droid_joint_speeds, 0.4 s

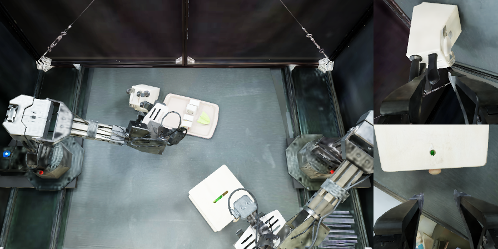R joints 47 5 14 -19 75 108, -223 -187 129, 27 16 -95, 59 -81 3, 40. L joints -2 17 14 48 89 6, 157 142 146, 75 30 -59, -65 49 -58, 32. Camera -255 1 1016, 37 -1 -93, 0 -100 1

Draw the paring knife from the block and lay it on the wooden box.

[0.00, 0.00, 0.00, 0.00, 0.00, 0.00, 0.33, 0.05, 0.01, 0.04, 0.03, -0.06, -0.01, 0.48]
